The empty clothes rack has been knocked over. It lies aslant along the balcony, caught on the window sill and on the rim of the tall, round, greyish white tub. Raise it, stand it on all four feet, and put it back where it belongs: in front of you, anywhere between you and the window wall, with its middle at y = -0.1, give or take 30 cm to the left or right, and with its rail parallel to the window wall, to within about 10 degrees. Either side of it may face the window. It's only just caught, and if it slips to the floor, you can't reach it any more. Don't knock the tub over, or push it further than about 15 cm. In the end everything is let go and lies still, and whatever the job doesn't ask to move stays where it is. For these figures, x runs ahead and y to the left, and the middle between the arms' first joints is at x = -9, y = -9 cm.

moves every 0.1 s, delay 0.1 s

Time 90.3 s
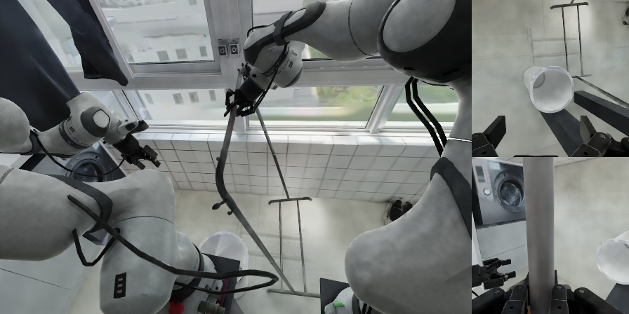C547 R477628421432573495573567489023e568533324 L395663389534594492592465480088e387535295

R503502505
R503502507498503501490
R504502508498503501490
R504503509498503501490
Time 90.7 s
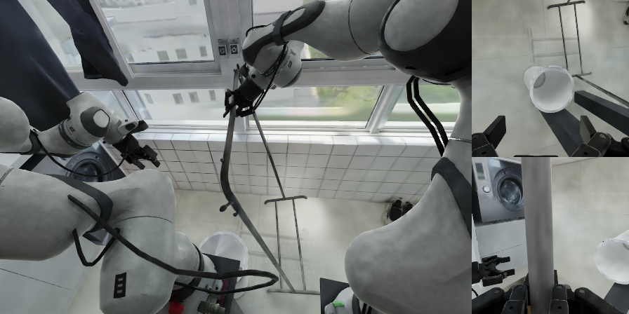C547 R476628420432574495574567490023e568532323 L394663389533594492592466480088e387535295

R503503508498503500490
R502503507
R501504506
R500504505
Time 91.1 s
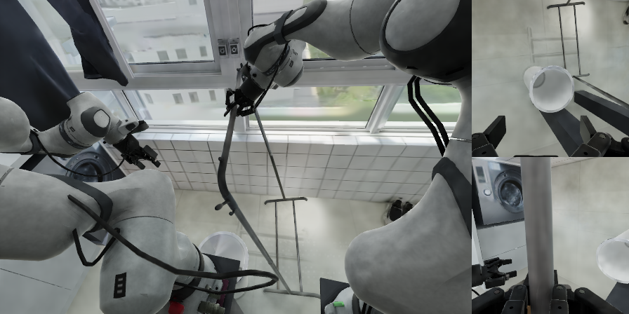C547 R477627421432573496573567486023e568532323 L395663389534594492592466480088e387535295

R500504505
R500505504
R500505503
R500505502
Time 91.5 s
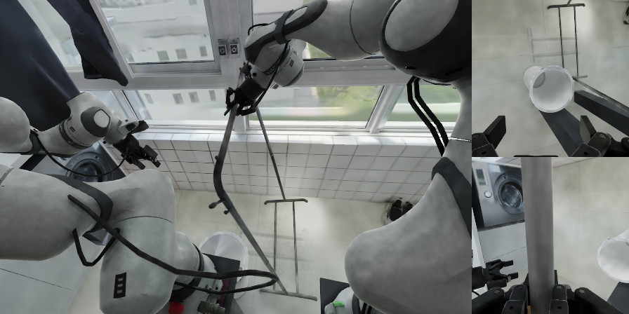C547 R477627421432573496572567485023e568533324 L395663389534594492592466480088e387535295

R500506501
R502506501
R503506500
R503506500
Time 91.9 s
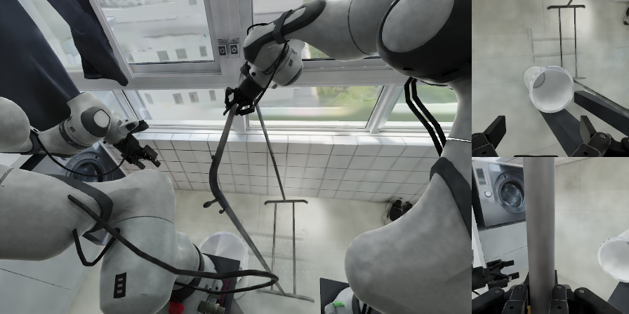C547 R476627422432573496572567485022e568533324 L395663389533594492592466480088e387535295

R503506500
R503505500
R513505499
R522505498
R537506497501497498490
R550507495501496498490
R557508494502496497490
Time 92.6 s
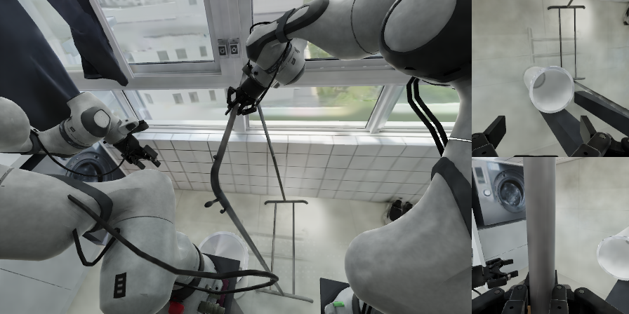C547 R481627421432573493573567484023e570533324 L395663389533594493592466480088e387535295

R561510493503495497490
R561513492503495497490
R558515490504495496490
R557516490504496495490
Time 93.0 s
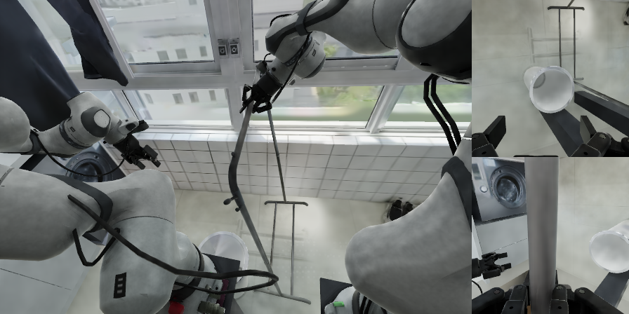C547 R495626421432572490573567485023e574531322 L395663389533594493592466480088e387535295

R558517489505497495490
R557517489505497494490
R558518489505498494490
R558518490505498494490
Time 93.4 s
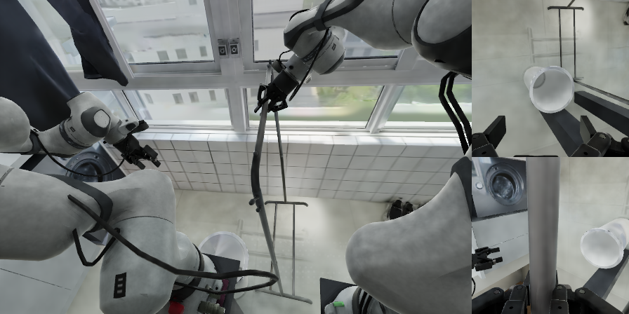C547 R509626420433573489574566486023e578530319 L395663389533594493592466480088e387535295

R556518490505498495490
R555519490505498495490
R554519490504499495490
R552519490504499495490
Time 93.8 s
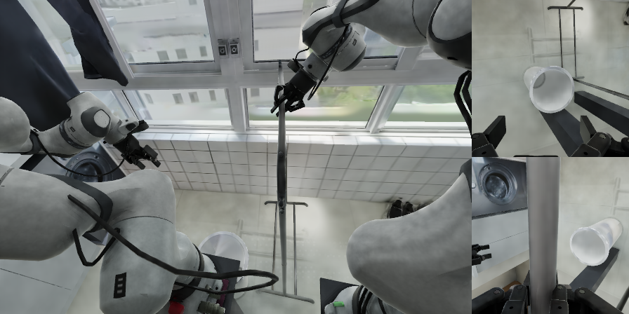C547 R526627418435576488576563487023e582528316 L395663389533594493592466480088e387535295

R551519490504499496490
R550519490504499496490
R547519491504499497490
R545515491503499497490
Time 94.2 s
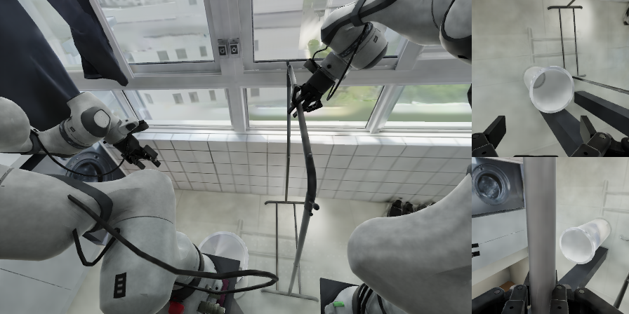C547 R542628417438578489579561489023e585527314 L395663389533594493592466480088e387535295

R542512490502499497490
R533502491
R524491493
R518482493
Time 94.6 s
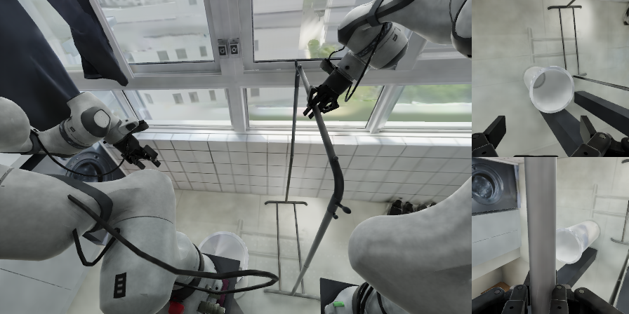C547 R554630415440579490580559491022e587527313 L395663389533594493592466480088e387535295

R519473493
R522470491500502500490
R523467490500503500490
R521468488500504501490
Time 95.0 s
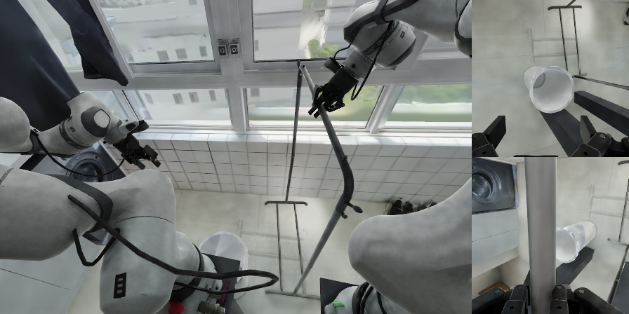C547 R559629415441580490581558492022e588527312 L395663389533594493592466480088e387535295

R519469486500505501490
R517470485499506501490
R515471484499507501490
R514471483499509502490
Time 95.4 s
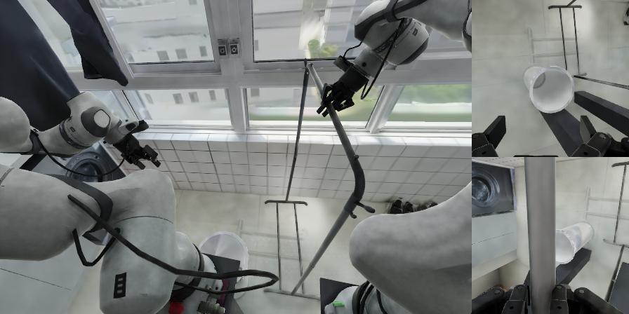C547 R566628414442581492581558490022e589527310 L395663389533594493592466480088e387535295

R513472482499511502490
R513473481499513502490
R513473482500515502490
R513473484500517502490
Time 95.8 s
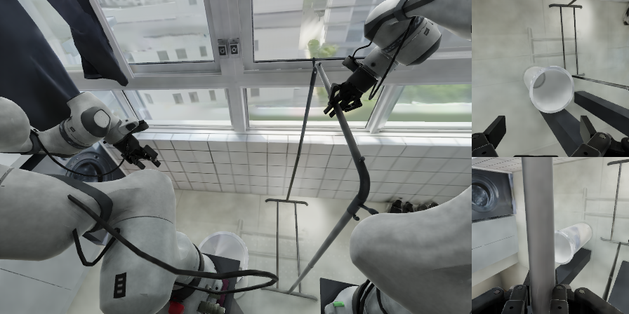C547 R572628412441581494580558486023e590525308 L395663389533594493592466480088e387535295

R513473485500519501490
R513473487500521501490
R513474489500523501490
R512474491501525502490
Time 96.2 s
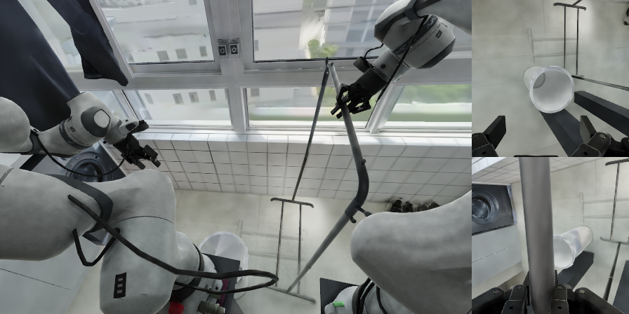C547 R578628410441581502578557475023e589522304 L395663389533594493592466480088e387535295

R510474492501526502490
R506474493500528501490
R502474495501528501490
R499475496500529501490
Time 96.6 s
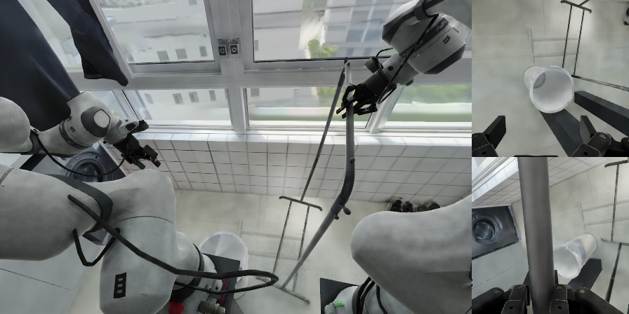C547 R582628410443581513572557460024e586519300 L395663389533594493592466480088e387535295

R497473496501528502490
R499474496501529501490
R498473495501528501490
R498472497501527501490
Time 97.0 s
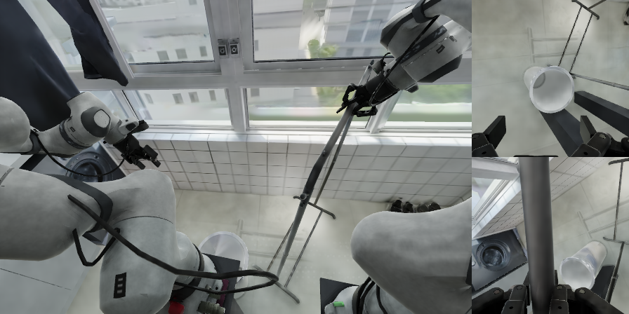C547 R582628411446581524562557447023e583516297 L395663389533594493592466480088e387535295

R498471500502527500490
R499471507502527500490
R501471512503526500490
R501470516503525500490
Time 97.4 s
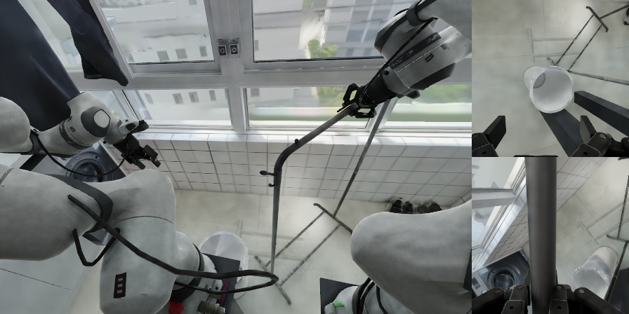C547 R583629413454582535547556431023e579514295 L395663389533594493592466480088e387535295

R502470519504525500490
R503471521504526500490
R504472521503528500490
R507473521503528500490
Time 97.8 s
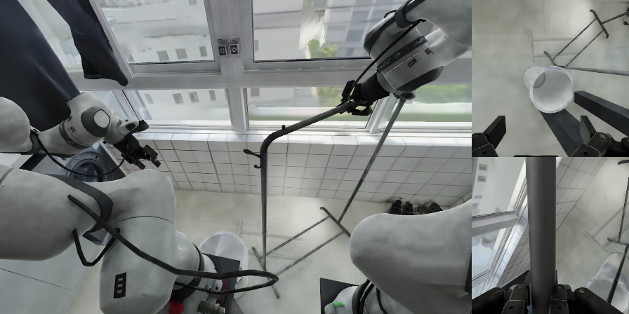C547 R584628420463582543533555424023e577514295 L395663389533594493592466480088e387535295

R508474521503527500490
R509475521504527500490
R511476521504526500490
R512476521504526500490
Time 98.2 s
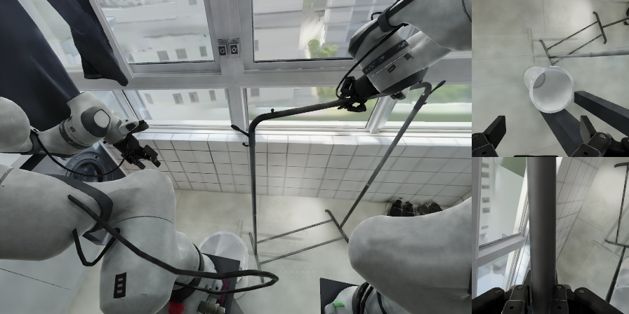C547 R584627426474582550516555418023e576514297 L395663389533594493592466480088e387535295

R514476522504526499490
R517477522503526499490
R519478522503525499490
R519477523504523499490
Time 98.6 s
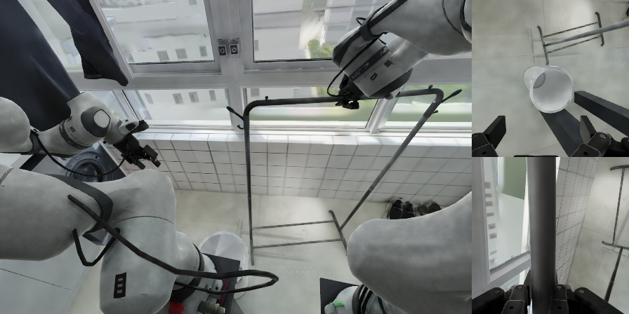C547 R585628431485583554499554416023e574516300 L395663389533594493592466480088e387535295

R518476524505521500490
R516476524505519500490
R515475524505516500490
R513479520505513500490
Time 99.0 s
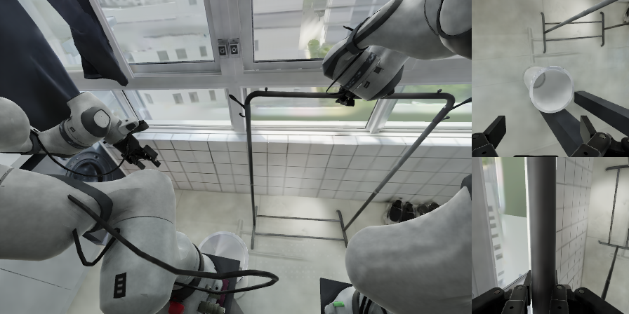C547 R588628436494583555489554417023e573517304 L395663389533594493592466480088e387535295

R512482516505510501490
R511489511505508501490
R511495506505506500490
R511495503504506500490
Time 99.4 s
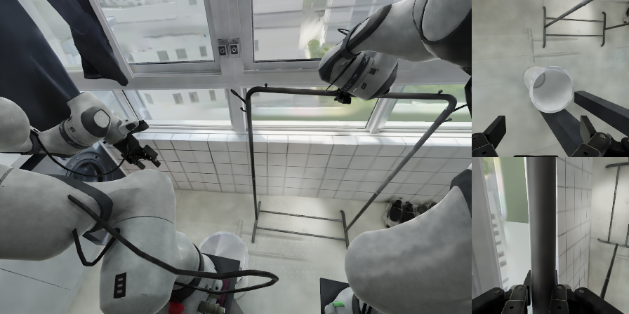C547 R588628440496583556484555418023e572519307 L395663389533594493592466480088e387535295

R511500500504506500490
R510505499504505500490
R510508497503505500490
R510508496503505500490
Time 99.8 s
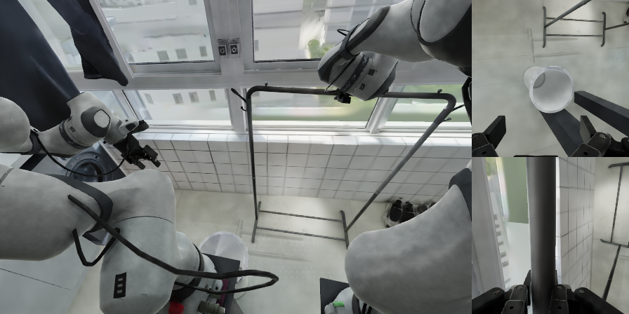C547 R588629442497582557484556419023e573520308 L395663389533594493592466480088e387535295

R509511494502505501490
R509514492502505501490
R509517491501505501490
R508519490501504501490
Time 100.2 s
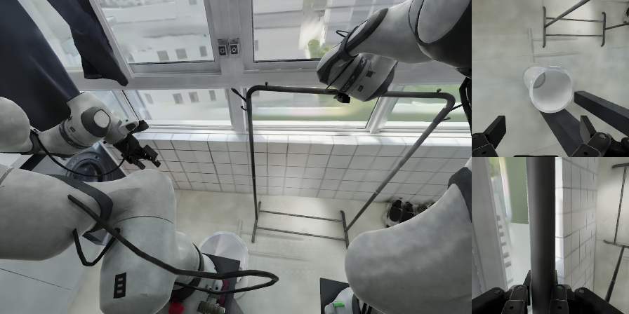C547 R589629444498581559483558420023e573521309 L395663389533594493592466480088e387535295

R508522489500504501490
R508521487500504501490
R507521486499504502490
R507521485499504502490
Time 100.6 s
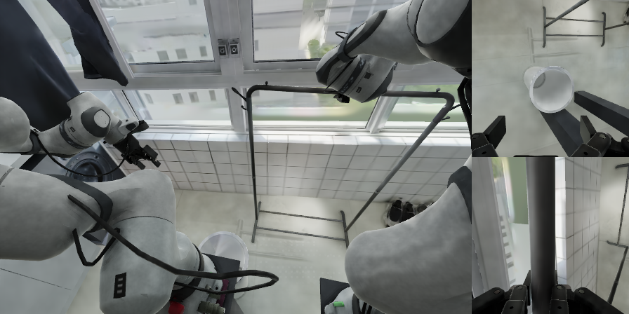C547 R589629445499580560484559421023e573521310 L395663389533594493592466480088e387535295

R507521484498504502490
R507521483498504502490
R507521483498504502490
R507521483498504502490
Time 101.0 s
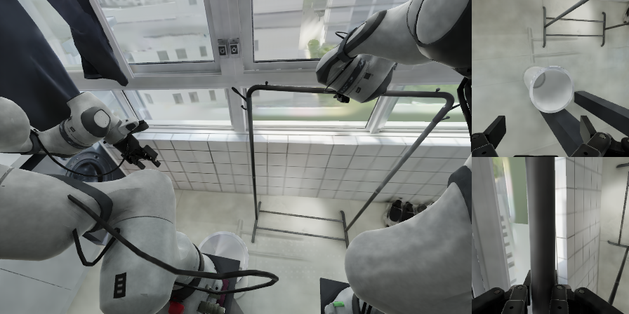C547 R589629445499580560483559421023e574522310 L395663389533594493592466480088e387535295

R507521483498504502490
R506516489498504502490
R506511496498504502490
R506511496498504502540
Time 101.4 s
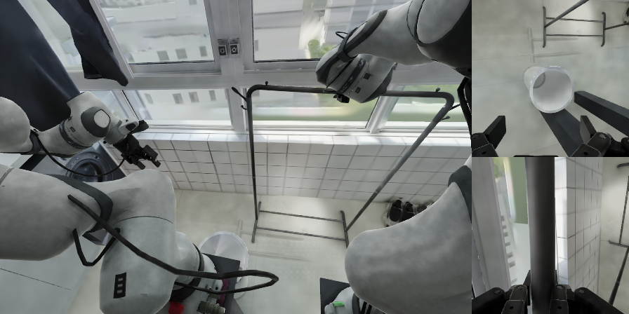C547 R589629445499579561483560421023e574522310 L395663389533594493592466480088e387535295

R506511495498504502540
R505511493497503502540
R504511491497502501540
R503512490497502501534
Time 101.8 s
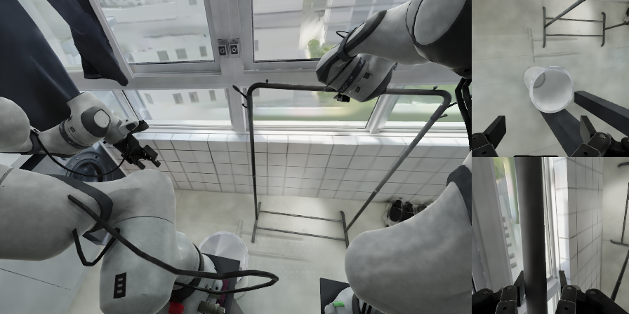C547 R590628447499579561481560422050e574522311 L395663389533594493592466480088e387535295

R501512489497501501525
R501512489497501501516
R500510490497501500507
R500507492
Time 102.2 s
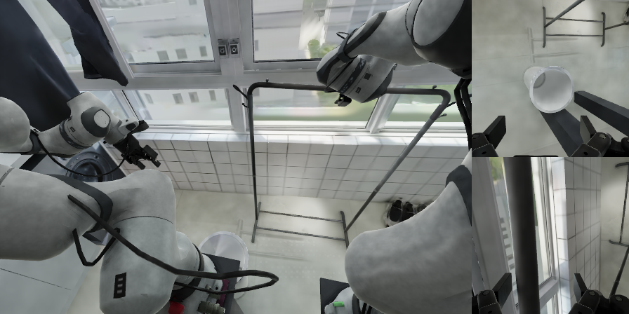C547 R591631445499580560480558421075e574523312 L395663389533594493592466480088e387535295

R499503495
R499499497
R499499497
R499499497
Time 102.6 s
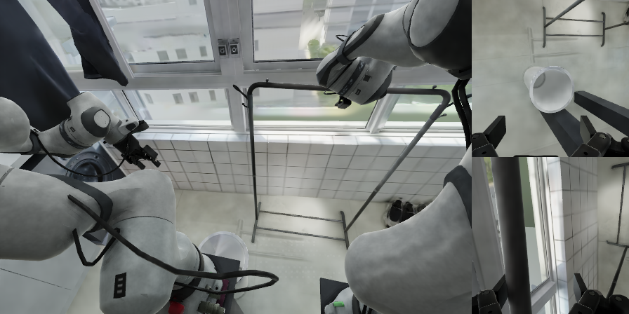C547 R591632445500581559480558421075e573522311 L395663389533594493592466480088e387535295

R499499497
R499499497
R499488490500500500514
R499478482500500500514
R499460476500500500511
R500445473
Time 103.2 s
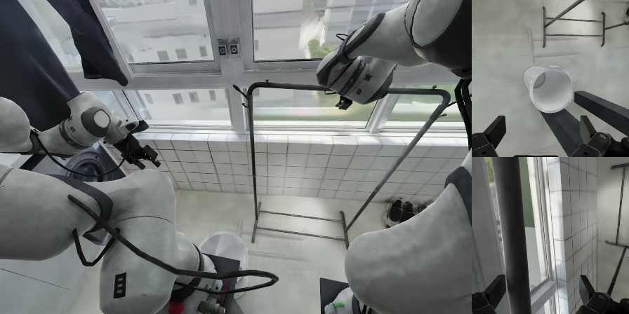C547 R590630443500581559480558421087e572521309 L395663389533594493592466480088e387535295

R502435477
R502432481
R501444487
R501459491
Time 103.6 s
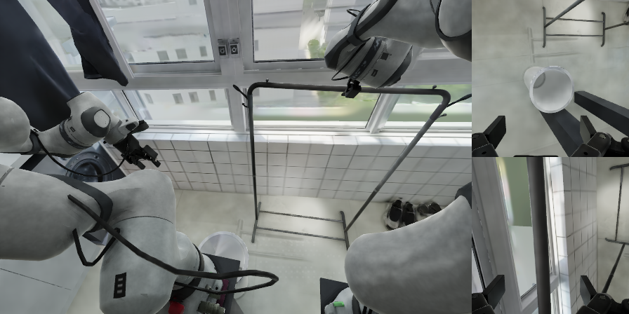C547 R590609437499581559479558421088e568513297 L395663389533594493592466480088e387535295

R501479496
R501492499
R502500502
R502501503
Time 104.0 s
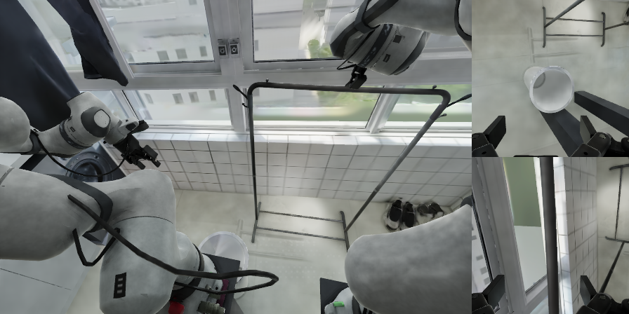C547 R590604435499581559479557421088e567511291 L395663389533594493592466480088e387535295

R503500504
R503499505
R503498505
R502498505
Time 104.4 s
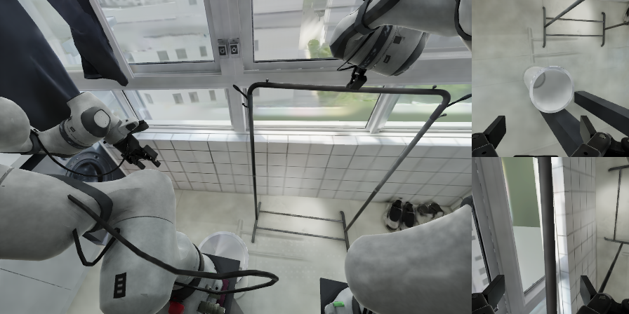C547 R590604434499581558480557421088e567511291 L395663389533594493592466480088e387535295

R501498505
R501498505
R501499505
R501500504
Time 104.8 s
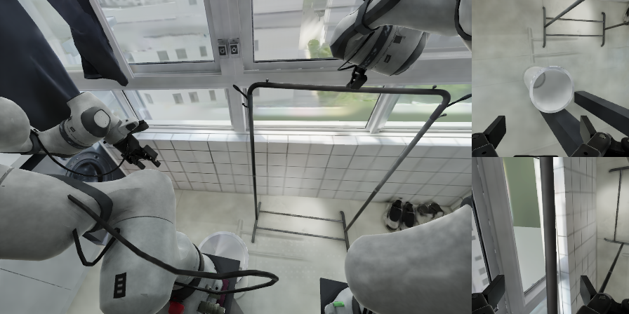C547 R590604435500581559480558421088e567511291 L395663389533594493592466480088e387535295

R501501503
R501502503
R501502502
hold
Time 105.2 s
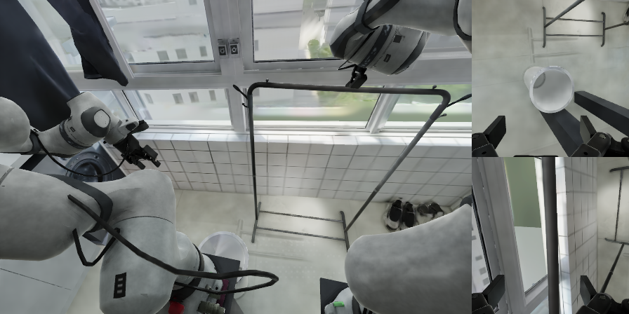C547 R590604435500581559480558421088e567511292 L395663389533594493592466480088e387535295

hold
hold
hold
hold
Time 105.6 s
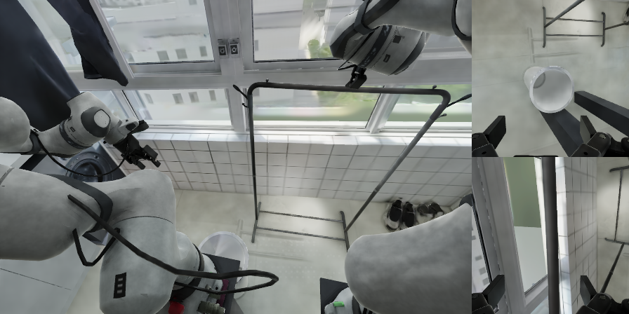C547 R591604436500581559480557421088e567511292 L395663389533594493592466480088e387535295

hold
hold
hold
hold
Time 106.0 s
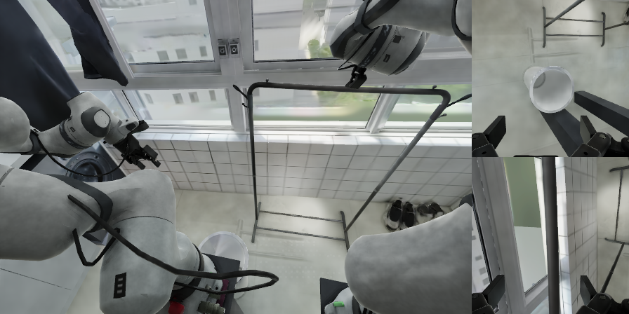C547 R591604436500581559480557421088e567511292 L395663389533594493592466480088e387535295

hold
hold
hold
hold
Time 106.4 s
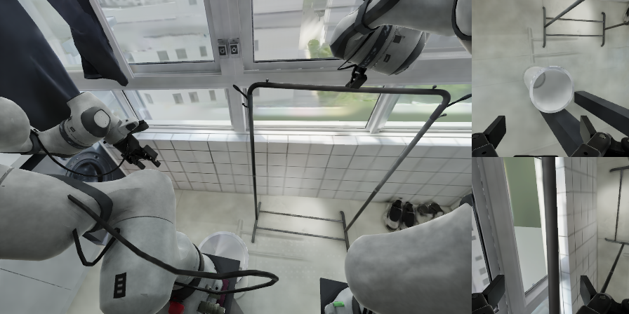C547 R591604436500581559480557421088e567511292 L395663389533594493592466480088e387535295

hold
hold
hold
hold
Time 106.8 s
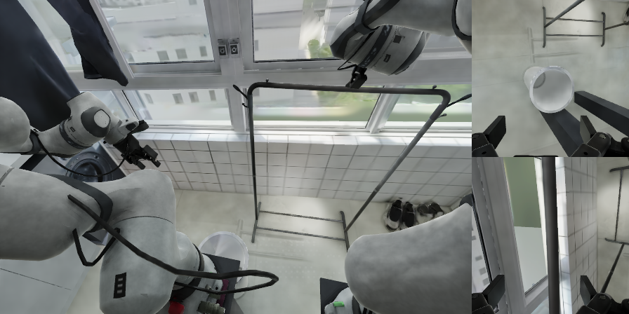C547 R591604436500581559480557421088e567511292 L395663389533594493592466480088e387535295

done
